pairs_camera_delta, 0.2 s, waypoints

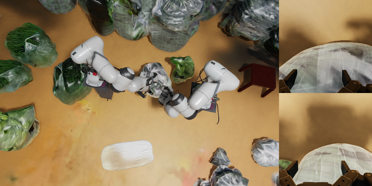R 299 42 1868, -3 -21 98, -99 16 1, 88. L 101 -25 1842, 24 16 96, -71 -64 29, 88. Camera 1901, 2 -32 -95

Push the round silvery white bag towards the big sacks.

R: position x=+2 y=-1 z=-2 rotation rx=+0.3 ry=+0.3 rz=+0.1 | L: position x=+4 y=-29 z=+8 rotation rx=+3.1 ry=+0.4 rz=-1.3 grip=-1
